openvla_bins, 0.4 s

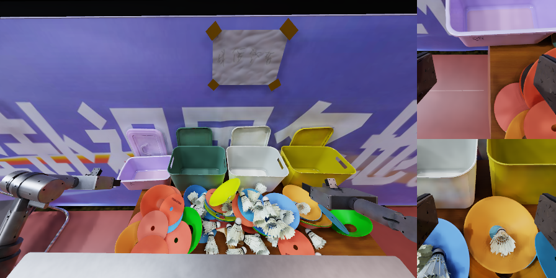R 449 201 597, 1 2 100, 100 2 -1, 78. L -432 189 611, 2 30 95, 100 0 -2, 78. Base. Camera 793, -1 -79 -61

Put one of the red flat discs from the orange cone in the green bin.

128 128 128 128 128 128 255 128 133 123 140 130 119 254 128 128 128
